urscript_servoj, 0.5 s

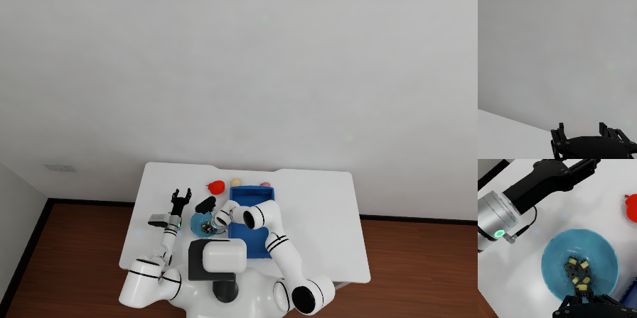R joints 114 115 -21 55 -32 19 16, 319 119 109, 13 27 -95, 72 -68 -9, 14. L joints -14 -120 118 19 -33 60 -27, 473 277 153, 100 -7 -6, -4 -93 36, 62. Camera -112 -36 1417, 53 4 -84, 8 -100 1
servoj([1.9832, 2.0108, -0.3676, 0.9548, -0.5605, 0.3332, 0.2706]) # right
rq_move(197) # right
servoj([-0.2432, -2.0889, 2.0578, 0.3238, -0.5706, 1.0543, -0.4728]) # left
rq_move(0) # left

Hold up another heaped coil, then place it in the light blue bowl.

servoj([1.9163, 2.1196, -0.3800, 0.8267, -0.5752, 0.3323, 0.2502]) # right
rq_move(255) # right
